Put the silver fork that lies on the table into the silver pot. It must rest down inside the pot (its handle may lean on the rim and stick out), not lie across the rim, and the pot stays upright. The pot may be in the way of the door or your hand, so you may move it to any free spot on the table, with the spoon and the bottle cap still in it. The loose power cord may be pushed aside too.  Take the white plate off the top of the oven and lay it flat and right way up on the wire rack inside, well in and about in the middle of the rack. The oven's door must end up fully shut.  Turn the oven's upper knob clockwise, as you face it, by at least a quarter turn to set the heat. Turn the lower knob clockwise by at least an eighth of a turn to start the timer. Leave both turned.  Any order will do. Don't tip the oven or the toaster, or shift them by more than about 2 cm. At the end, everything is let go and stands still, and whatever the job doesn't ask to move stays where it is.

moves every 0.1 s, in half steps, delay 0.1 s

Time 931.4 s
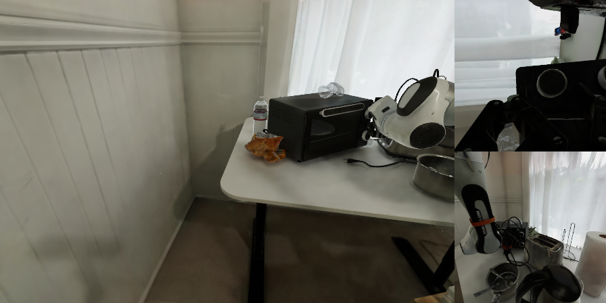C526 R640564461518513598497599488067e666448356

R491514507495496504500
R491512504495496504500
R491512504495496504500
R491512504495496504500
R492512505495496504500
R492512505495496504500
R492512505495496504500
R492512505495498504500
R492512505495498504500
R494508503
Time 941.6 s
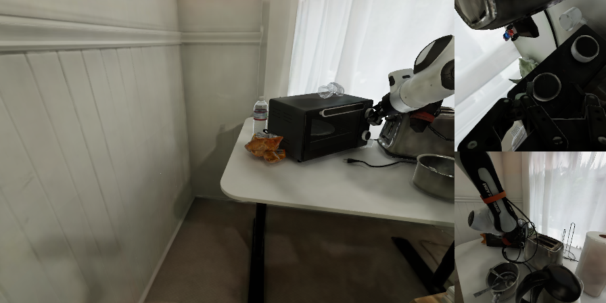C526 R640564459505553585444572459054e669440343

R504430438503502499510
R506440450503502499511
R508452463
R507468476
R506482485
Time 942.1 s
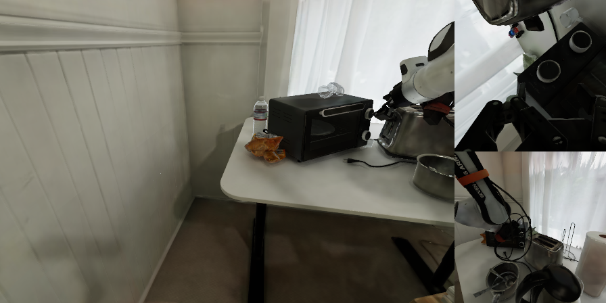C526 R640555450506552585445573459069e664433331

R502490492
R501494494
R500494496
R501492498
R501492498
R501492498
R501492498
R501492498
R501492498
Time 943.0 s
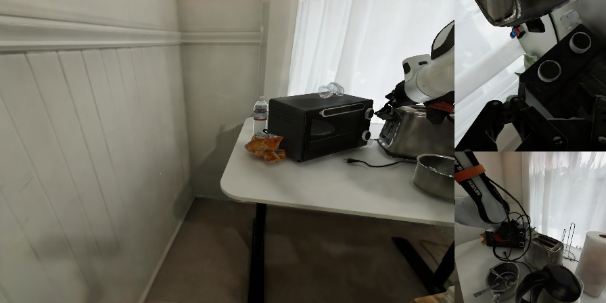C526 R641554449506552585445573459069e663433329

R501492498
R499494497
R499496497
hold
hold
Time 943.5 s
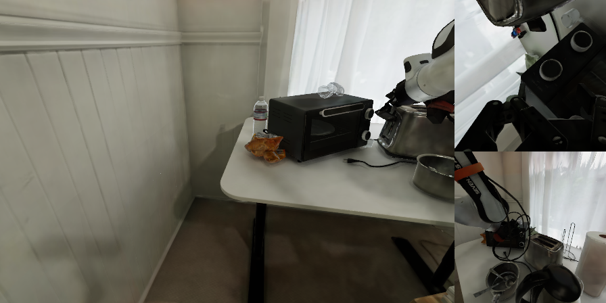C526 R641553449506551586444573460069e663432328

hold
hold
hold
hold
hold
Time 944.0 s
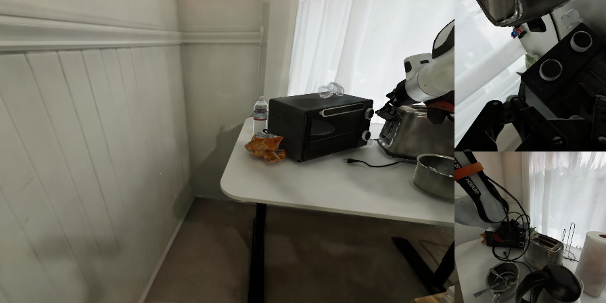C526 R641553449506552585444573460069e663432328

hold
hold
hold
hold
hold
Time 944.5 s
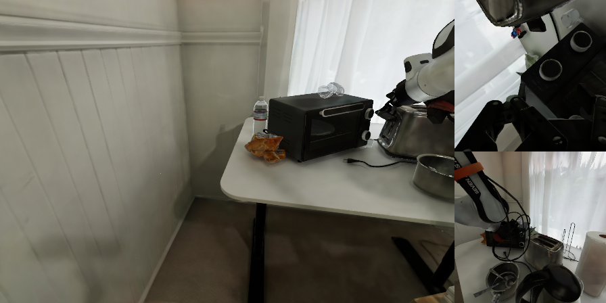C526 R641553449506552585444573460069e663432328

hold
hold
hold
hold
hold
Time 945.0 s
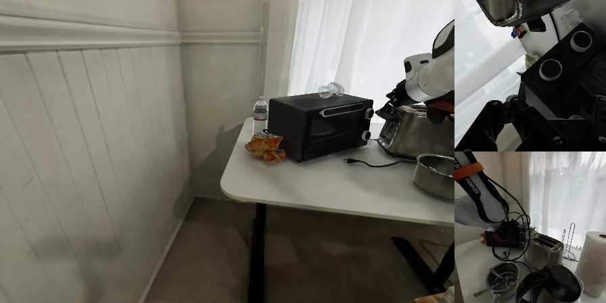C526 R641553449506552585444573460069e663432328

done
